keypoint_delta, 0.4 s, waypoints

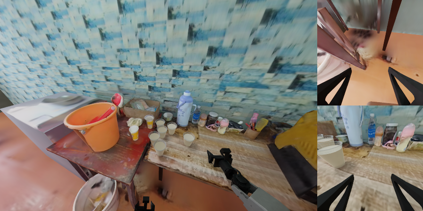R 398 594 393, 2 23 97, 100 -1 -2, 88. L -102 958 228, -10 61 79, 99 14 2, 90. Base. Camera 657, 0 48 88, 100 0 0

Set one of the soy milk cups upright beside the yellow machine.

R372496534459499482466500516 L500500500 B500500500
